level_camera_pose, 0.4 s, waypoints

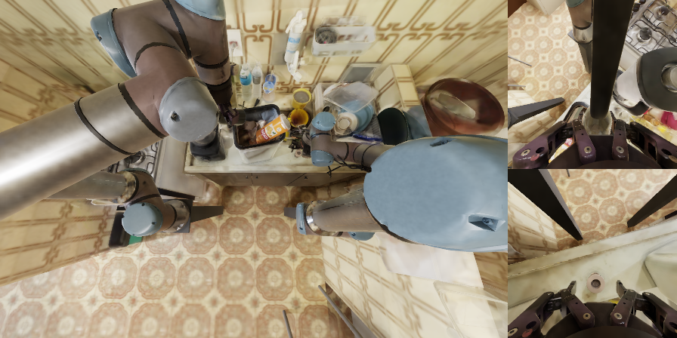R 257 771 300, 0 100 0, -96 1 27, 83. L -105 441 298, -6 100 -4, -64 -1 77, 54. Camera 833, -1 97 25, 100 1 0
R564693325500600500404501527083 L474610324494600496436499577054

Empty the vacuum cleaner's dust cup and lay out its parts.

R564683325500600499404500528087 L474610324484598487436500577015
